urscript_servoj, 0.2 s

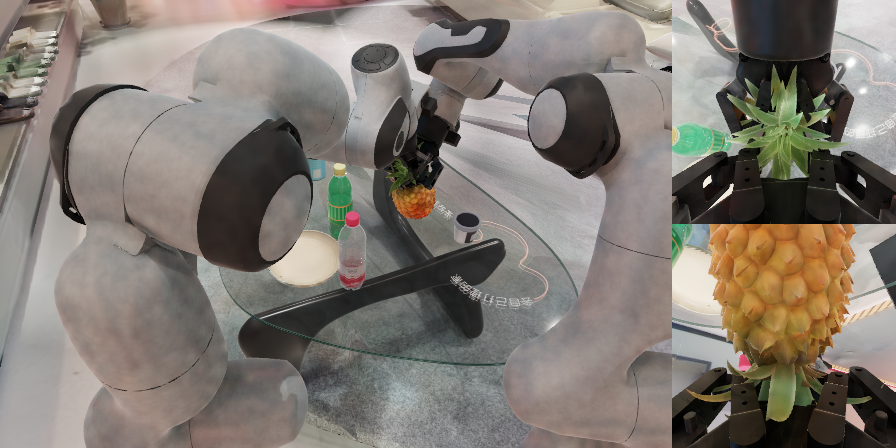R joints -11 26 19 -93 24 86 -1, 522 -74 263, -53 46 -71, -64 -76 0, 1. L joints 5 -6 -37 -131 -9 154 -32, 517 -72 313, 38 -26 -89, -62 -79 -4, 33. Camera -264 88 879, 74 -1 -68, -4 -100 -2
servoj([-0.1904, 0.4492, 0.3338, -1.6251, 0.4177, 1.5060, -0.0254]) # right
rq_move(253) # right
servoj([0.0913, -0.0966, -0.6509, -2.2906, -0.1597, 2.6916, -0.5530]) # left
rq_move(156) # left

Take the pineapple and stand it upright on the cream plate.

servoj([-0.1898, 0.4471, 0.3341, -1.6280, 0.4209, 1.4990, -0.0214]) # right
rq_move(129) # right
servoj([0.0919, -0.0994, -0.6503, -2.2917, -0.1619, 2.6938, -0.5490]) # left
rq_move(254) # left
